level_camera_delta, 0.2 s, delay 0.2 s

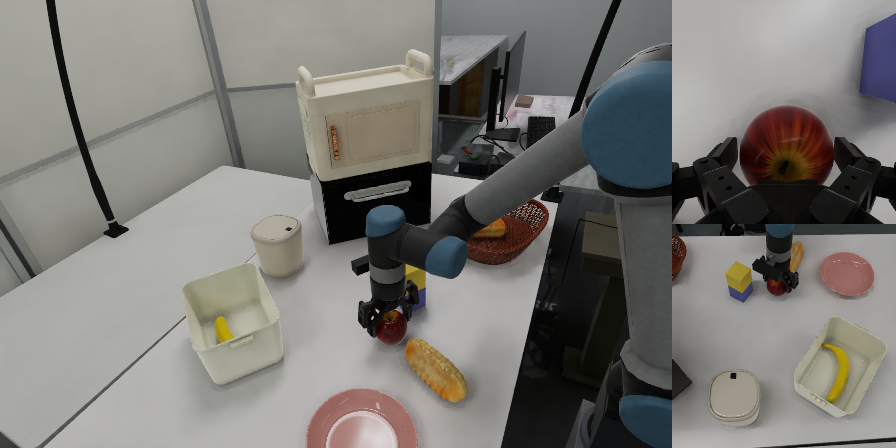R 52 715 685, 0 100 0, 89 0 45, 85. Camera 758, -5 53 85, 100 10 0

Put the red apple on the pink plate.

R501502499500500500496
